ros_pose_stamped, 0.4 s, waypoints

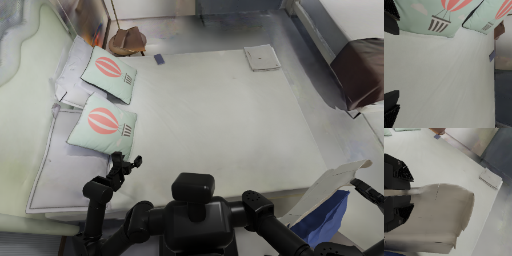R 57 -624 611, 77 6 -63, -46 -63 -62, 9. L 408 358 279, 81 -15 -57, -16 -99 3, 82. Camera -92 15 1394, 51 -3 -86, -8 -100 -2
right_pose: {position: {x: 0.0572, y: -0.6238, z: 0.6113}, orientation: {x: -0.823, y: 0.374, z: -0.374, w: 0.209}}
right_gripper: {position: 0.0089}
left_pose: {position: {x: 0.4082, y: 0.3578, z: 0.2789}, orientation: {x: 0.885, y: -0.062, z: 0.459, w: 0.050}}
left_gripper: {position: 0.0824}

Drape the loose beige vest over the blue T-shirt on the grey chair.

right_pose: {position: {x: 0.0126, y: -0.6495, z: 0.6053}, orientation: {x: -0.833, y: 0.404, z: -0.346, w: 0.154}}
right_gripper: {position: 0.0000}
left_pose: {position: {x: 0.4079, y: 0.3573, z: 0.2782}, orientation: {x: 0.885, y: -0.063, z: 0.459, w: 0.050}}
